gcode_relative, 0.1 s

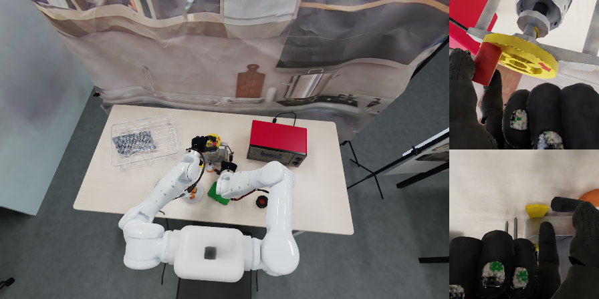R 465 5 57, 12 61 -79, -85 47 24, 30, tips -9 -135 194, -1 -177 190, -4 -127 90, 6 -125 86, 10 -127 69. L 528 40 263, 21 -79 -58, 97 26 0, 17, tips -19 145 188, -16 164 178, -11 134 94, -1 132 79, 10 126 67. Camera -47 -36 1305, 46 2 -89, 7 -100 1

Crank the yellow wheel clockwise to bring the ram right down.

T1 G91 G1 X0.0 Y0.0 Z0.0 A0.0 B0.0 C0.0 S32.0
T2 G91 G1 X-0.4 Y1.9 Z0.0 A0.0 B0.0 C0.0 S0.0
